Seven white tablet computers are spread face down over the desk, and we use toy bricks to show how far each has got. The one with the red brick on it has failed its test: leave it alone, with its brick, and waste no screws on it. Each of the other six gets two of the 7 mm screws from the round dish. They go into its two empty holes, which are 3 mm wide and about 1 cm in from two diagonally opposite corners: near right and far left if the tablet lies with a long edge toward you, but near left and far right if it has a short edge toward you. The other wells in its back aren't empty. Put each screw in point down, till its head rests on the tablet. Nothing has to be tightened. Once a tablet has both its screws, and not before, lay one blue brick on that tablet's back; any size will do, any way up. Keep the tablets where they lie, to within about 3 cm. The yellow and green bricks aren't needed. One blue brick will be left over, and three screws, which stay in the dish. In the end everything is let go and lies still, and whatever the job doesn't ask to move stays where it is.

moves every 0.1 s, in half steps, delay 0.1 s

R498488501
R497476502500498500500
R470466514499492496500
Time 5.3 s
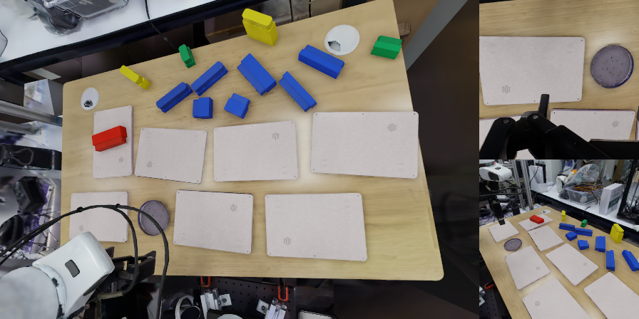C573 R417606215485599498401485504087e450518101

R446456524499486491500
R406476540498478487460
R376500553496476483460
R361546564495476482460
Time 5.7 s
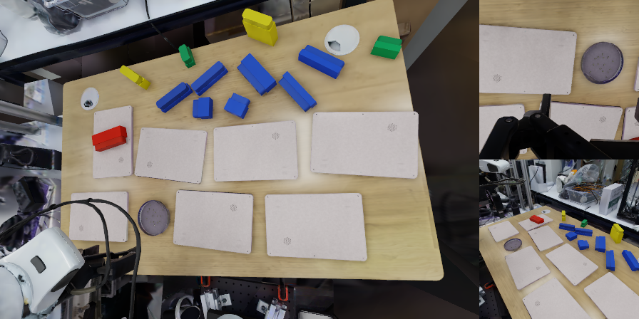C573 R406602218489599499401489495074e449516107

R358584576495478482463
R374624572494480485473
R392650566494482487483
R419670552493486490493
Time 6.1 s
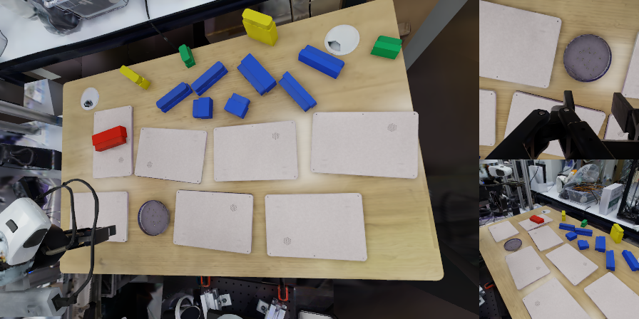C573 R388617226497600498401497483037e443510127

R437680542493490493500
R456672531495494496500
R470660526
R481630521
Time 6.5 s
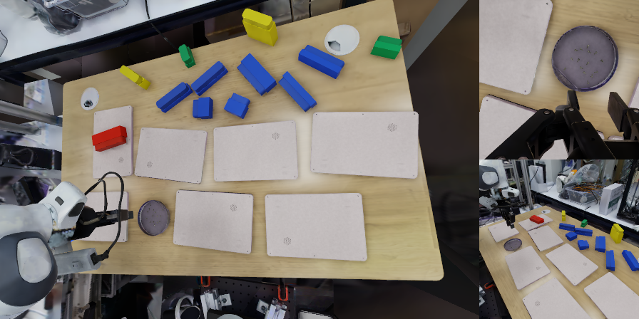C573 R381646229501600495403500477037e436511153

R487606516499500498500
R490574514
R490552514
R492532516
